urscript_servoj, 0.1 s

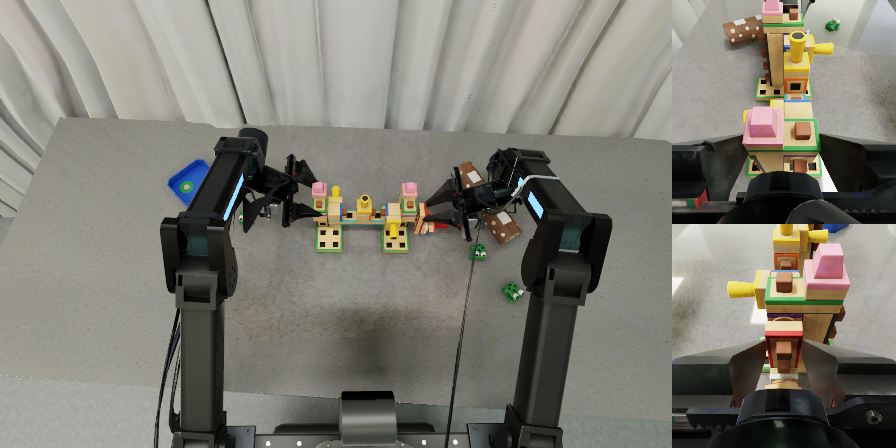R joints -8 148 116 -69 -58 77, 466 -160 130, 0 86 -51, 100 0 -1, 31. L joints -4 147 123 -62 50 -93, 488 81 151, -2 -76 -65, -100 3 0, 63. Camera 55 30 936, 43 1 -90, -1 -100 -2
servoj([-0.1334, 2.5853, 2.0259, -1.2121, -1.0079, 1.3384]) # right
rq_move(162) # right
servoj([-0.0699, 2.5737, 2.1434, -1.0893, 0.8750, -1.6295]) # left
rq_move(63) # left

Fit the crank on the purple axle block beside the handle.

servoj([-0.1164, 2.5813, 2.0113, -1.1976, -1.0630, 1.3511]) # right
rq_move(255) # right
servoj([-0.0833, 2.5759, 2.1526, -1.0957, 0.9017, -1.6359]) # left
rq_move(186) # left
